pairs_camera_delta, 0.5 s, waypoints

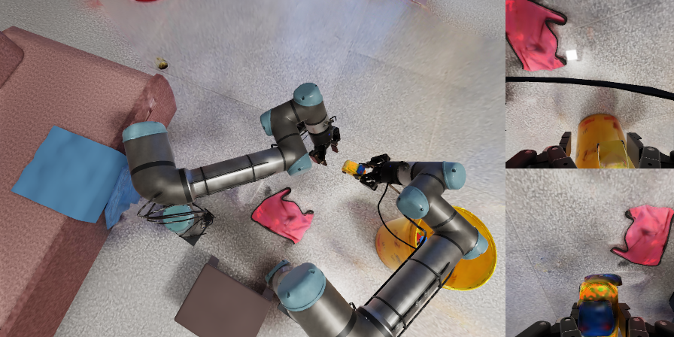R 398 9 965, -45 -3 89, -52 82 -23, 43. L 286 -43 965, 43 56 71, 66 -73 17, 63. Camera 1386, 0 -29 -96

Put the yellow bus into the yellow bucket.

R: position x=+154 y=+107 z=-40 rotation rx=-4.9 ry=+10.3 rz=-18.8 grip=-40 | L: position x=-130 y=+106 z=+120 rotation rx=+15.7 ry=+6.1 rz=+33.8 grip=+1
